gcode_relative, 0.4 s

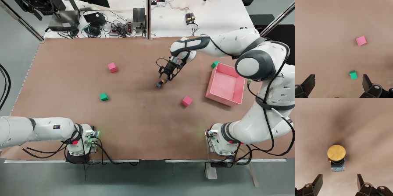R 432 -106 73, -49 43 -76, -67 -74 2, 65. L 503 491 555, 5 2 -100, 7 -100 -1, 85. Camera -52 20 935, 35 1 -94, 0 -100 -1

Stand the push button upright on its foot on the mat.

T1 G91 G1 X0.6 Y-0.1 Z-0.4 A-0.1 B0.1 C0.0 S66.0
